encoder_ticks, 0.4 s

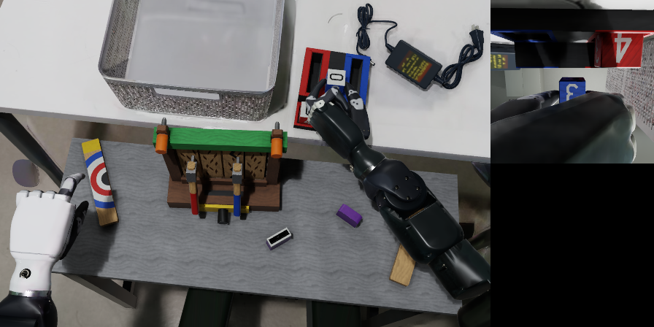R joints -44 -20 45 27 -139 5 -12, 613 -65 73, 96 -6 -26, 6 100 0, 29, tips -29 85 167, -31 137 177, -32 98 117, -51 101 113, -69 103 108. L joints 8 33 -7 -21 57 13 8, 390 323 76, 74 -12 -66, 67 3 74, 40, tips -12 92 170, -14 149 179, 0 104 118, 20 108 119, 38 109 119. Camera 150 50 875, 36 3 -93, 8 -100 0
1552,1818,2554,2355,468,2108,1914,29,-29,85,167,-31,137,177,-32,98,117,-51,101,113,-69,103,108,2144,2418,1967,1812,2696,2201,2136,40,-12,92,170,-14,149,179,0,104,118,20,108,119,38,109,119

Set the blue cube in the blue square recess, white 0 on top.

1621,1751,2562,2176,453,2074,1984,0,-29,85,167,-31,137,177,-32,98,117,-51,101,113,-69,103,108,2144,2418,1967,1812,2696,2201,2136,45,-12,93,169,-14,149,179,0,104,118,20,108,119,38,109,119
